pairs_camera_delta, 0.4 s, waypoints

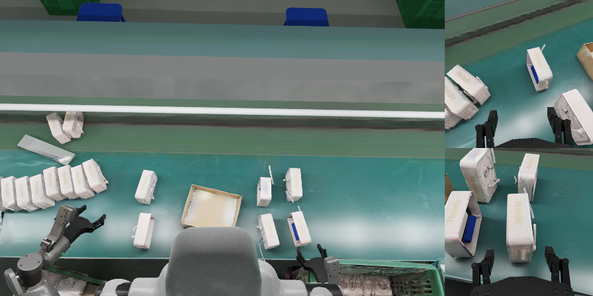R 321 377 1108, -19 -60 77, 98 -18 10, 72. L -446 225 1037, 31 -44 84, 92 37 -15, 72. Camera 1258, 2 -43 -90

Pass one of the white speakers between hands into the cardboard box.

R: position x=-5 y=-19 z=+40 rotation rx=+0.0 ry=+0.0 rz=+0.1
